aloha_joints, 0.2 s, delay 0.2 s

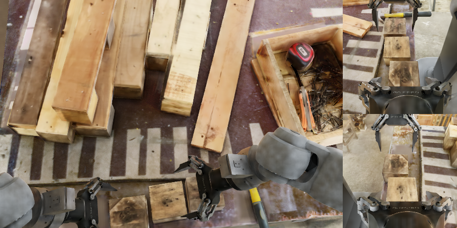R joints -38 39 -28 125 16 -41 -46, 262 13 100, -3 67 -74, 100 5 1, 102. L joints 123 1 -51 -131 -33 20 37, 235 152 94, 2 -58 -82, -100 -3 -1, 102. Camera 98 44 979, 39 -4 -92, -10 -99 0
[2.152, 0.015, -0.882, -2.278, -0.570, 0.342, 0.643, 1.00, -0.665, 0.674, -0.493, 2.180, 0.286, -0.712, -0.810, 1.00]

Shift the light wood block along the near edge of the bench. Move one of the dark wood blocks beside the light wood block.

[2.406, 0.317, -0.891, -2.194, -0.705, 0.179, 0.327, 1.00, -0.713, 0.747, -0.566, 2.082, 0.214, -0.649, -0.753, 1.00]
